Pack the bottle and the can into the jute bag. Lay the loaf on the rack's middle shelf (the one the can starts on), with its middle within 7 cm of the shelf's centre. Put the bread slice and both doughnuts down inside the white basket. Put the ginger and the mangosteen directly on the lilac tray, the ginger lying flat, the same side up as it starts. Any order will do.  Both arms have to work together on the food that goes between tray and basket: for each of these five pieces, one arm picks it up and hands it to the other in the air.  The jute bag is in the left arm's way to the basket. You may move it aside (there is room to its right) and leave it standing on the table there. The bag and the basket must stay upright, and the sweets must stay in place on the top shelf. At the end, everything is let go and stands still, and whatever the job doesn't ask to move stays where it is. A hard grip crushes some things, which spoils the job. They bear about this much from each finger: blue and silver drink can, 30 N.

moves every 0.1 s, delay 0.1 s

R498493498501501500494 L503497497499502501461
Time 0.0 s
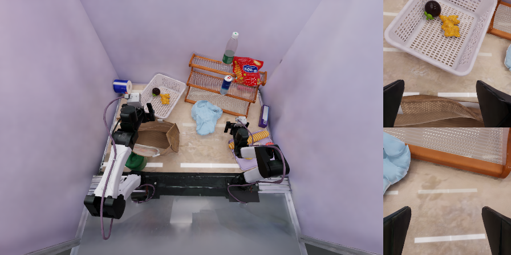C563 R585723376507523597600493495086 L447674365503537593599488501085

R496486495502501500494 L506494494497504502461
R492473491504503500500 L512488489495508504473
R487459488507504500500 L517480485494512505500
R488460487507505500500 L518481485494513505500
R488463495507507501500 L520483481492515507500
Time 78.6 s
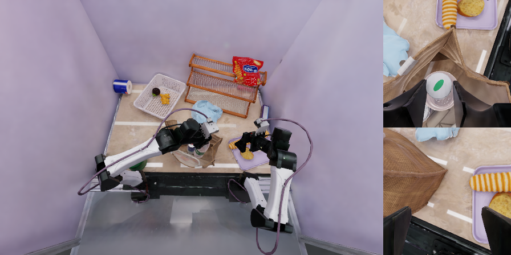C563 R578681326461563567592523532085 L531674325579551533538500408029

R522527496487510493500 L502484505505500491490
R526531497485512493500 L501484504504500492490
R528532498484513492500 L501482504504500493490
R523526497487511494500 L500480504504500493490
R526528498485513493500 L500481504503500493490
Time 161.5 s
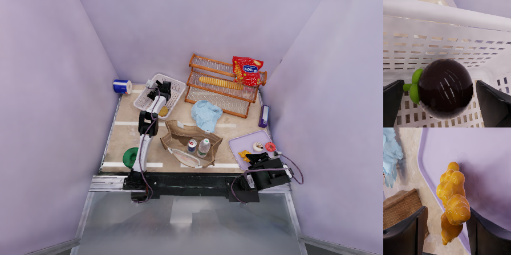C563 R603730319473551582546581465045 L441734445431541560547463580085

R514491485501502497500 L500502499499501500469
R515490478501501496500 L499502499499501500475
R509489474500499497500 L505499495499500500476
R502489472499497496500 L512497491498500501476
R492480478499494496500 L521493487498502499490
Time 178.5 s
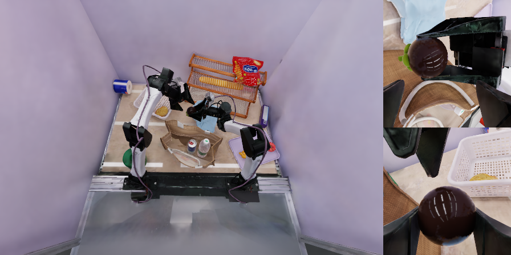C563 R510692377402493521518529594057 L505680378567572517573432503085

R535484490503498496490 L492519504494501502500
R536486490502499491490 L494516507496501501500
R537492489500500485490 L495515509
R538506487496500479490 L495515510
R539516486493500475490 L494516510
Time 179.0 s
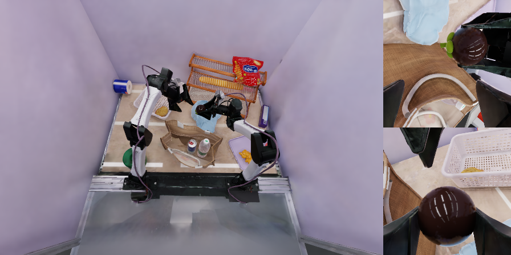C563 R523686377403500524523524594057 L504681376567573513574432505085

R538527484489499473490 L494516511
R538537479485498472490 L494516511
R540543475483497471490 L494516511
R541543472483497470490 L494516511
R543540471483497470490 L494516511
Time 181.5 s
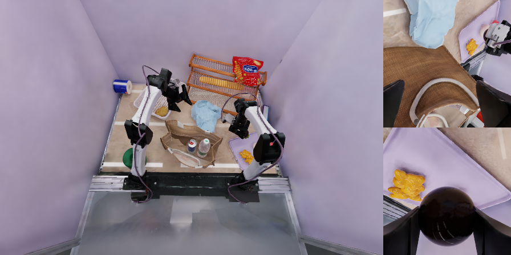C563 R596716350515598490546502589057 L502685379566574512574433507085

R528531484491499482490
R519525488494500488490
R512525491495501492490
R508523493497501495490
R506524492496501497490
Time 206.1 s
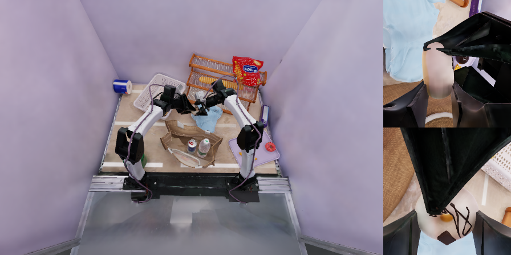C563 R514694380411545489479482596056 L514691378576554538559420496024

L500501501500500500484
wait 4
R500501500500500500531
R500501500500500500531
R500501500500500500525
hold
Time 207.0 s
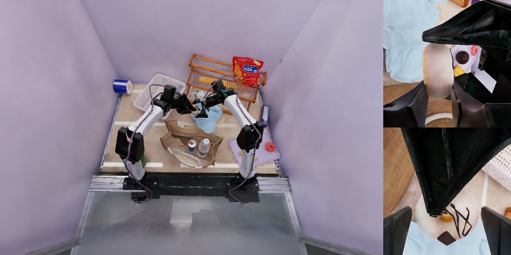C563 R514694380411545490480482596085 L514692379575554538559420496024

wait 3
R506502502499501499500
R512503504
R519494503500502499500
R525485502502503499500
R530475499501503500500
R530466495
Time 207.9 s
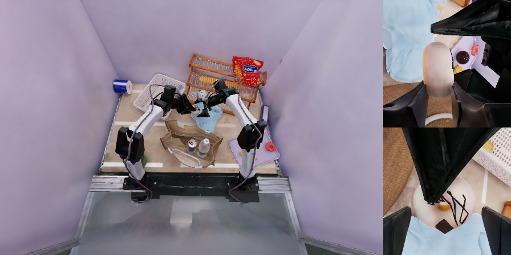C563 R518694382411546491482483597085 L514692379575554537559420496024

R532465492501504500500 L495494499501501499490
R534471489500506498500 L489490498
R539486484497513497500 L482481502503498498490
R543493481497518497500 L474473506505496498490
R545498480498524498500 L467476509504494498490
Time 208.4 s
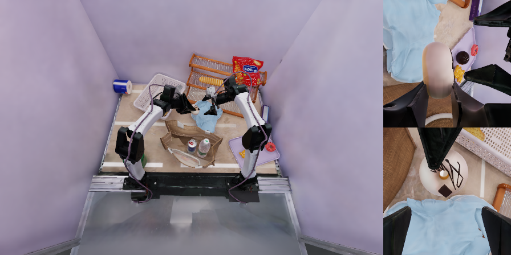C563 R530688380411546498490485598085 L513691380575554538559419497024

R545496488502528499500 L464481510502493499490
R540496495504528499500 L466493515500491498490
R536496500504527499500 L467504520498489498490
R531498504503525499500 L470509523497487498490
R531501502502524499500 L471509530499485497490
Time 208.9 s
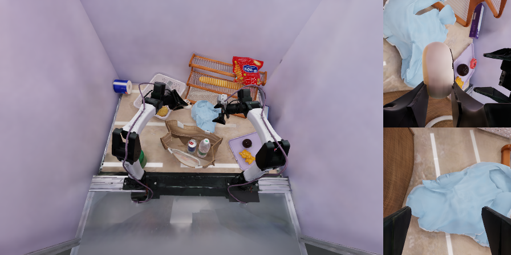C563 R543690372413546518515489598085 L502689386571552547559419501023

R533502500501524499500 L470510536500482497490
R533501499501524499500 L470514539500481497490
R532499499502523500500 L468512543501480496490
R529500499502522500500 L468507545502480496490
R528501498501521500500 L468502547504479496490
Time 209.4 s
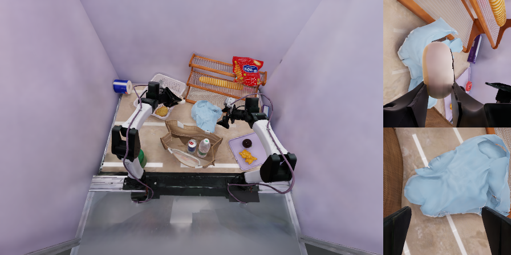C563 R553692369420546539540492591085 L491693398562550560554417514023

R528501498500521500500 L467499547504479496490
R529501498500522500500 L466496549505478496490
R530502497500522499500 L466493550506478496490
R532503496500523499500 L470494552506478495490
R534503495500524500500 L475498553506477495490
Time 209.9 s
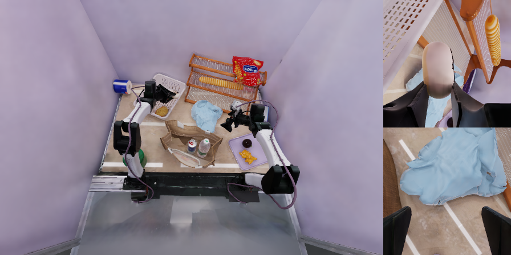C563 R561693365429546554558495581085 L481698412548548574546415526023

R530503498500521500500 L482498544505481495490
R530503498500521499500 L486505542504481496490
R530502499500521499500 L489509541504481496490
R531504497499522499500 L491510543504481496490
R534505495499523499500 L494515542504481496490
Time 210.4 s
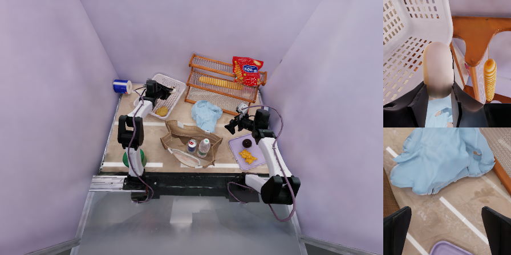C563 R570694362440546566574498568085 L476705427532546582537414534023

R536505495499524499500 L499518541503481496490
R538507495499524498500 L501517539504481497490
R540507494499525498500 L500519536504483497490
R542508493498526498500 L497522532504485498490
R538507494498524498500 L495518527504488498490
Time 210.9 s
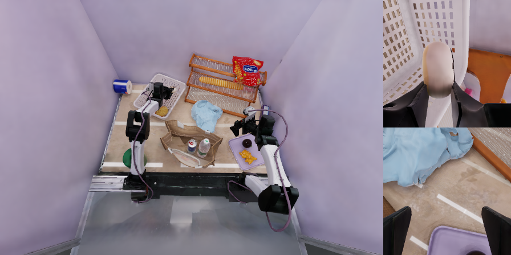C563 R580696359456548576587501549085 L476718438518548586527414542023

R542508492498526499500 L495520523504491499490
R545511489497529499500 L497522519504494499490
R551514485496532499500 L500518517504496499490
R552513484496533499500 L501514516504497499490
R553513484495534499500 L501505514505498499490
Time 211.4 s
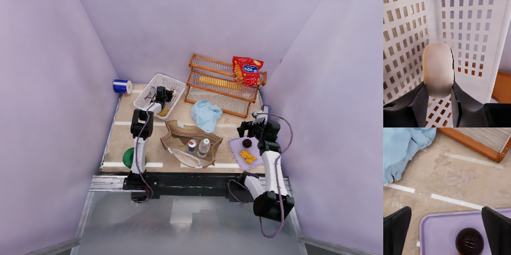C563 R593698356479550584597502523085 L475732443511549587524414545023

R553515483494534500500 L501499512505498500490
R552516481494534500500 L500499508503498500490
R553516480494534500500 L500498507502498500490
R552515479494534499500 L500498506
R553514478495534499500 L500498506
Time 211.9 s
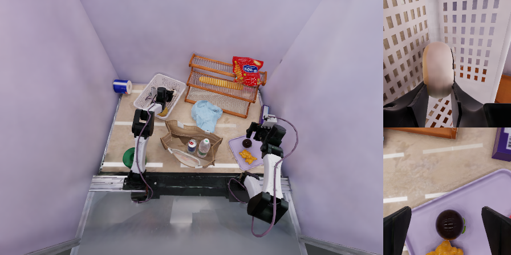C563 R609701351508554584599504488085 L475733445512546588523413543023

R553514478495534499500 L500498505
R553515477494535499500 L500499505
R552515478494534499500 L500498505
R552515477494534499500 L500498505
R553512477495535499500 L500498505
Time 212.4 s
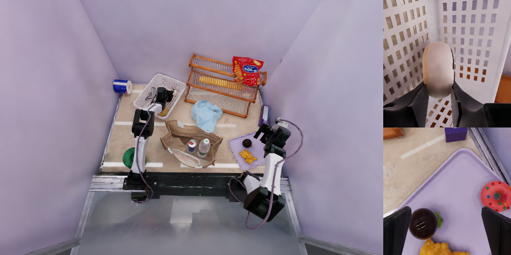C563 R625706345534560573589505454085 L475733445512546588523413543023

R554508477496535498500 L500498505
R551509481497532496500 L500498505
R547508485499529495500 L500499504
R538501491501522493500 L500499503
R529503494502516493500
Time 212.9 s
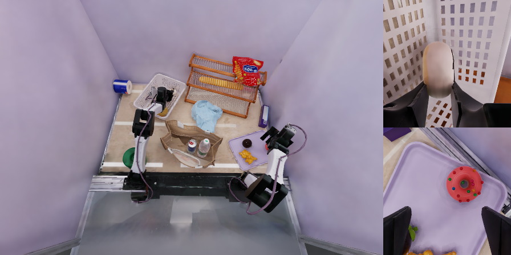C563 R639714339552568553570502429085 L475733446510546588522412543023

R523506496502512493500
R520510496501510494500
R517514494500509495500
R516511493500508495500
R515506493501508494500
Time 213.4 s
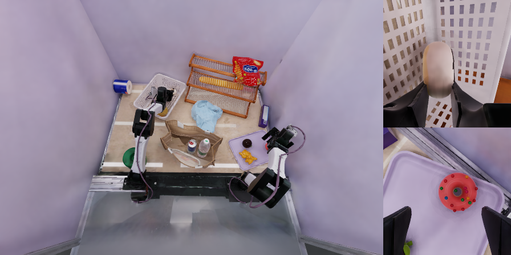C563 R642718339556567550565502424085 L475733447510545589522412542023

R514504494501507494500
R513505494500507494500
R513508494500507495500
R513509494499507495500
R512506493499507495500
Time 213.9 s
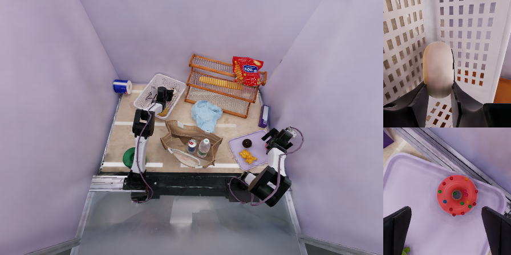C563 R643721340557566550564502424085 L475733447510545589522412542023

R512502493500507495500
R511499493500506495500
R511499492500506495500
R510500492499506495500
R510500491499506495500
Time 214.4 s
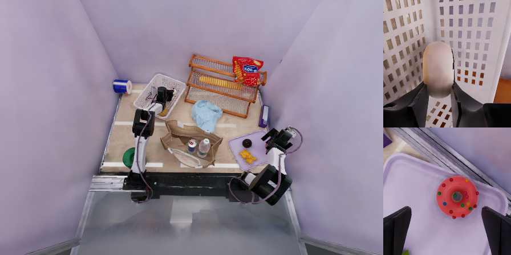C563 R644722340557565550564502423085 L475733447510545589522412542023

R509500492499506496500
R509500491499506496500
R509500492499506496500
R509500491499506496500
R509500492499506496500
R509500491499506496500
R509500491499506496500
R509500491499506496500
R509500492499506496500
R509500491499506496500
R509500492499506496500
R508500493500505496500
R508499494500505496500
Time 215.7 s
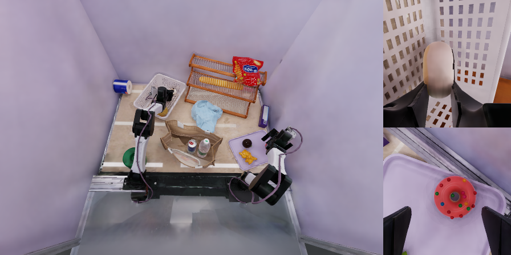C563 R645722339558565549563502423085 L475733447510545589522412542023

R507499494500505496500
R507498494500505496500
R507498494500505496500
R507498495500504497500
R507498495500504497500
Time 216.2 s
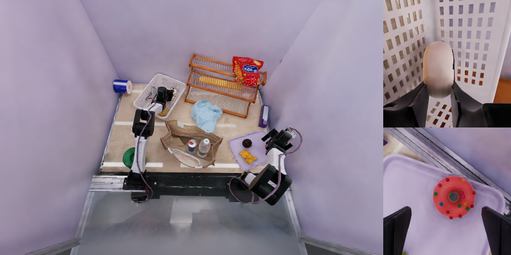C563 R645722339559565548563501422085 L475733447510545589522412542023

R507498495500504497500
R508502496501504495500 L500500499500500500526
R509506496502504493500 L500500499500500500526
R511516496504505491500 L500500499500500500522
R513522497505505489500
R515522500505505489500
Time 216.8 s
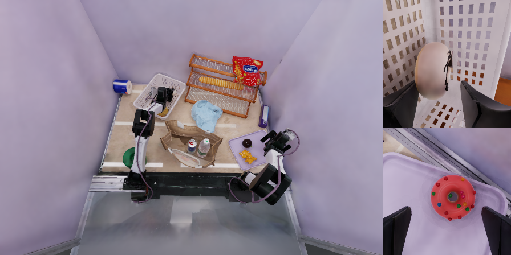C563 R645725338560563549562502422085 L475733447510545589522412542047

R516515503505504490500
R517504506506504490500
R517499506506504491500
R515500503504504492500
R513502500502504493500
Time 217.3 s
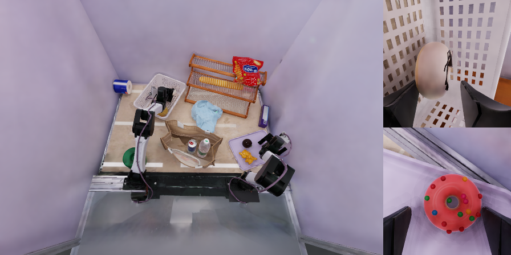C563 R646736339563559551562502421085 L475733447510545589522412542047

R511504498501504494500
R510503497501504494500
R510503496501504495500
R510504496500504495500
R508504495499504496500
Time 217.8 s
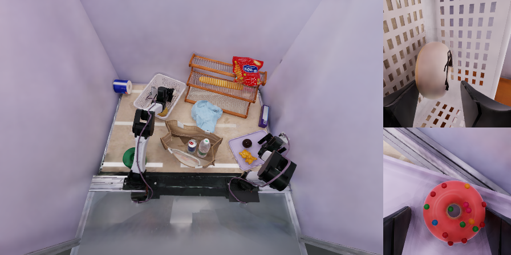C563 R648738341564556552561502421085 L475733447510545589522412542047

R506504493498503497500
R504504491498503498500 L500498501
R503505491497503498500 L500497501
R503505491497503498500 L500497501
R503505491497503499500 L500497501
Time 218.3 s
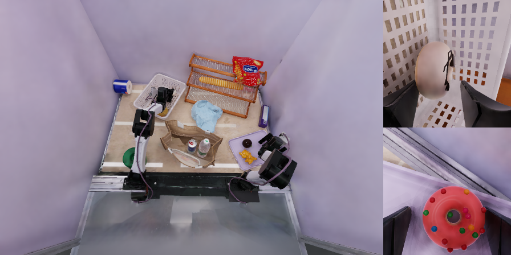C563 R649738342566554552561502421085 L475734446510546588522412543047

R502505491497503499500 L500497501
R502505491497503499500 L500498501
R502505491497503499500 L500497501
R502505491497503499500 L500497501
R502505491497503499500 L500498501
R502505491497503499500 L500498501
R502505491497503499500 L500497501
R502504492497503499500 L500497501
R501504493497502500500 L500498501
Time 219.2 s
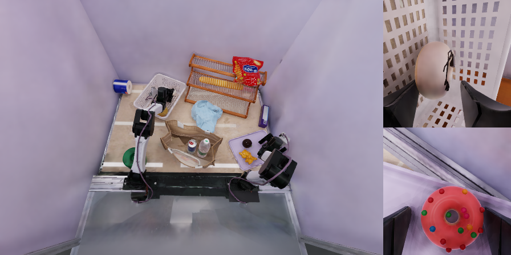C563 R649738341567554552561502421085 L475734446510546588522412543047

R501504494497502500500 L500498501
R500504495 L500497501
R500504495 L500497501
R500504495 L500498501
R500504496 L500498501
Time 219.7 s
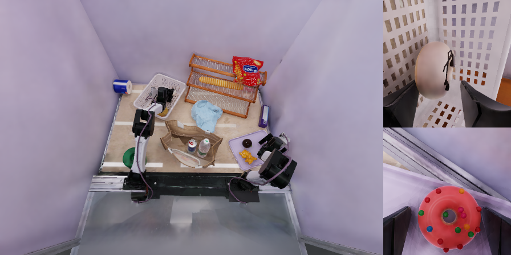C563 R650738340568553551560501420085 L475734446510546588522412543047

R500504496 L500498501
R500504496 L500498501
R500504496 L500498501
R500504496 L500497501
R500504496 L500498501
R499503496 L500498501
R499503497 L500498501
R499503497 L500498501
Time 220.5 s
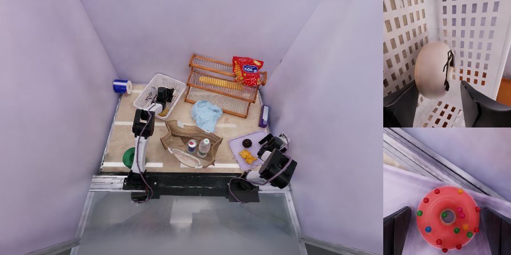C563 R650738340568553550559500419085 L475734446510546588522412543047

R499503497499500501461 L499494496
R499503497499500501461 L499490492
R498503498499500501472 L498484483
R497503498499499501490 L497477476
R499497501500499501490 L499475472499502500500
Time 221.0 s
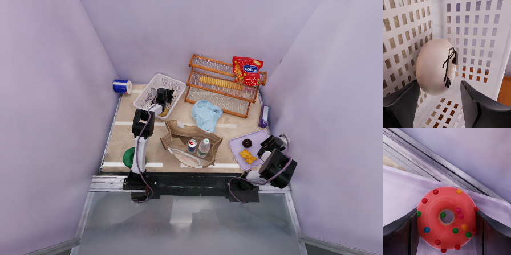C563 R650738340569553550559500419056 L475734443510547588522413544047

R502491504501499500490 L501473473500503500500
R502480505502499499490 L504466477501505500500
R502470506503499498490 L506462479500506501500
R500457504503499498490 L507454481500509501516
R499446504504499497490 L506450480499512501516
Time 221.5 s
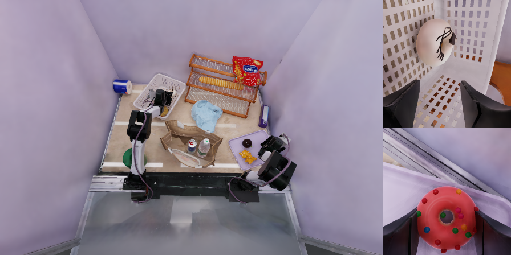C563 R650737339568555549559499419057 L474727435511548587523414545050

R494440504505498497490 L507448474498517498511
R489442502504496499490 L507450468497522496500
R478455504502491501490 L506455465496524494500
R470466507501487503490 L501460463495525493500
R470477511501486503490 L500471468495521495500
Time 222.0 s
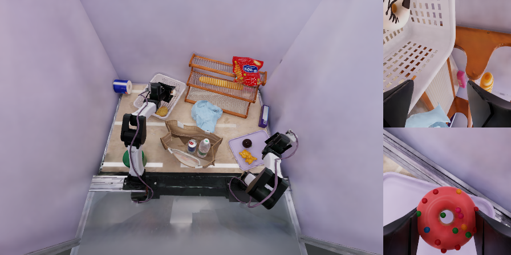C563 R648719337569551551559500419057 L478707427531545584526411539063

R462480516502481504490 L502476467494521494500
R458478520504477504490 L504476465494522493500
R464476520506479502490 L503478470495519494500
R462472522507477502490 L501471470496519493500
R458472523507476502490 L501465469497520492500
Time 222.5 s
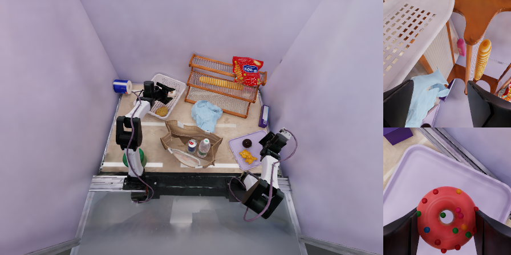C563 R635718339555557561573503431057 L479702417551549571527413541063

R463473522507478502490 L501467473498518493500
R459471523508477502490 L500468470498519492500
R457471522508476503490 L500470466497521492500
R463472520508479502490 L499475470497518493500
R459473521508477503490 L499476466496519492500
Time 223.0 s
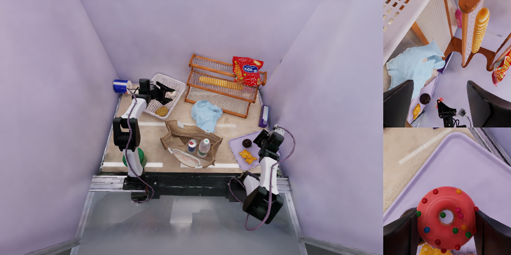C563 R624716342539559571585508447057 L481696411566547559527412540063

R456475521507475503490 L499478461495521491500
R462476520507478503490 L499481466496518492500
R458476521508476503490 L499479462496521492500
R455477521507475504490 L499479458496523491500
R461479519507478503490 L499481463496520492500
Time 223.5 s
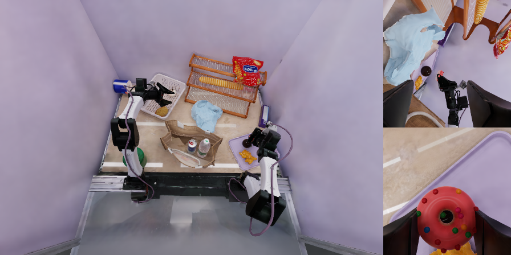C563 R612715346519559578593514467057 L481692401578544543528412539063

R457478520507477504490 L498485460494521490500
R455477520507476505490 L498491456491523489500
R461477519508479504490 L497494463491519490500
R457475520508477505490 L502497464490517490500
R455474520509476506490 L508498462490516490500
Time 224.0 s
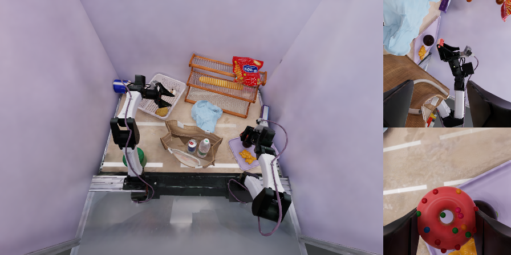C563 R598715350496561579597520489057 L482685391589540523532411532063

R460473520509478505490 L507496470491513490500
R456470521511476505490 L518497476493510491500
R454466522512475506490 L527500480494508492500
R459465521512478505490 L526500483494506493500
R456464522513477506490 L523496486495504493500
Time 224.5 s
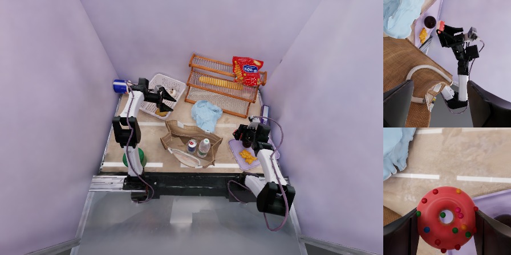C563 R586715353476561575596526509057 L485687383592538510532411533063

R453464521513475506490 L516488491498502493500
R459466519512478506490 L509485493499501494500
R455465519512476506490 L505483493499501494500
R452464519513475507490 L503483493499501494500
R457465517512478507490 L502484491499501495500
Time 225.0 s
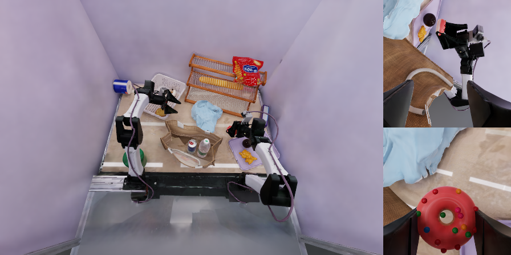C563 R573712358455557569589532532057 L492690382593536507532412535063

R453465517512476508490 L501485490498502495500
R452464516512475508490 L501485490498502495500
R457465515512477507490 L502485490498502495500
R453465514512475508490 L501485490498502495500
R451465513512474509490 L501485490498502495500
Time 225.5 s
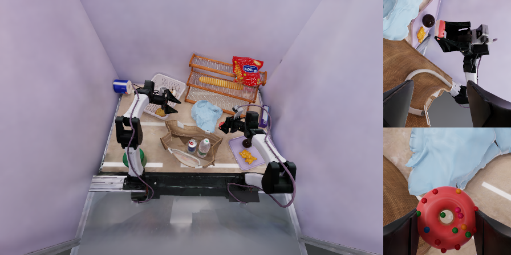C563 R561709363439553559579536550057 L492690382593536508531412535063

R457467511511477508490 L501486489498502495500
R453467510511475509490 L501486489498502495500
R451466509511474510490 L501486489498503495500
R457467508511477509490 L501485490498503495500
R453468507510475510490 L501485490498503495500
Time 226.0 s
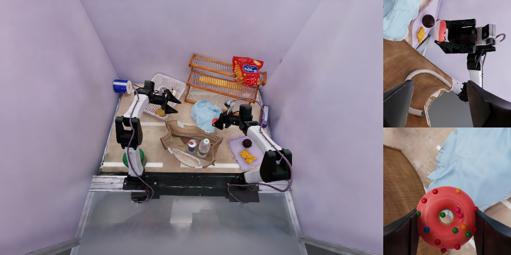C563 R547706368423547544563539568056 L492690382593536508531412535063

R452467506509474510490 L501485490498503495500
R457468505509477509490 L501485490498503495500
R454469503508475509490 L501485490498503495500
R453471498506473510490 L501486491498502496500
R459473498505476509490 L501487493499502497500
